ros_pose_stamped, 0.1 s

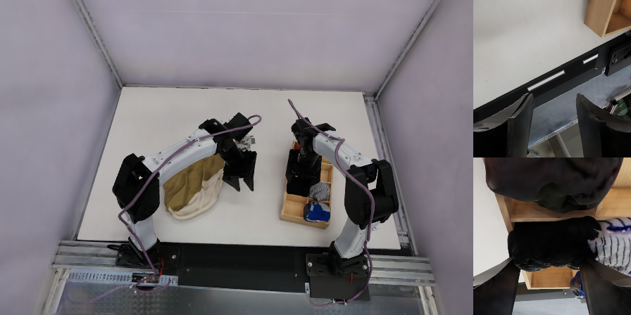R 263 -190 71, 0 0 -100, -17 -98 0, 57. L 213 -2 146, -8 -44 -90, -13 -89 44, 40. Camera -168 7 973, 50 3 -87, 5 -100 0
right_pose: {position: {x: 0.2628, y: -0.1897, z: 0.0714}, orientation: {x: 0.996, y: -0.087, z: 0.001, w: 0.000}}
right_gripper: {position: 0.0571}
left_pose: {position: {x: 0.2131, y: -0.0019, z: 0.1456}, orientation: {x: 0.971, y: -0.075, z: -0.024, w: 0.227}}
left_gripper: {position: 0.0404}

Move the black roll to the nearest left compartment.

right_pose: {position: {x: 0.2600, y: -0.1898, z: 0.0635}, orientation: {x: 0.996, y: -0.092, z: -0.003, w: 0.001}}
right_gripper: {position: 0.0160}
left_pose: {position: {x: 0.2131, y: -0.0019, z: 0.1452}, orientation: {x: 0.971, y: -0.075, z: -0.025, w: 0.226}}
left_gripper: {position: 0.0403}
